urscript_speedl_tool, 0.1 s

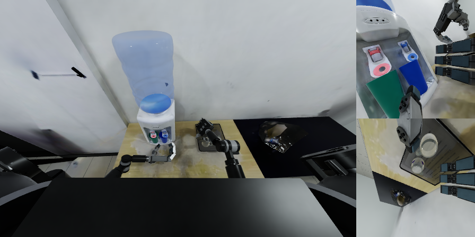R 269 720 443, 77 62 -18, -27 6 -96, 86, tips -109 -52 139, -140 -150 139, -113 -168 138, -88 -187 129. L -124 811 402, -3 -17 98, 97 -26 -2, 74, tips -109 57 137, -130 139 137, -105 159 137, -80 177 129. Base. Camera 891, 1 75 66, 100 -1 0

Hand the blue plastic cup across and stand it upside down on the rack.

speedl(in_tool([0.000, 0.000, 0.000, 0.00, 0.00, 0.00]), a=5) # right
rq_move(64) # right
set_thumb([0.000, 0.000, 0.000]) # right
set_index([0.000, 0.000, 0.000]) # right
set_middle([0.000, 0.000, 0.000]) # right
set_ring([0.000, 0.000, 0.000]) # right
speedl(in_tool([-0.002, 0.002, 0.013, 0.02, 0.00, -0.01]), a=5) # left
rq_move(90) # left
set_thumb([0.000, 0.000, 0.000]) # left
set_index([0.000, 0.000, 0.000]) # left
set_middle([0.000, 0.000, 0.000]) # left
set_ring([0.000, 0.000, 0.000]) # left
set_base([0.000, 0.000, 0.00])
